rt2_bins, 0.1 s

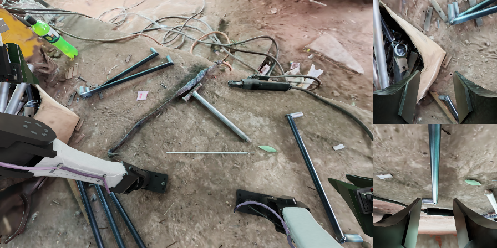R 117 -380 118, 19 8 -98, -34 94 1, 46. L 257 600 254, 41 35 -84, 22 -93 -29, 48. Camera 94 6 551, 28 16 -95, 17 -98 -11

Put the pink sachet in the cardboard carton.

0 128 128 128 128 128 128 121 132 121 125 125 129 127 112
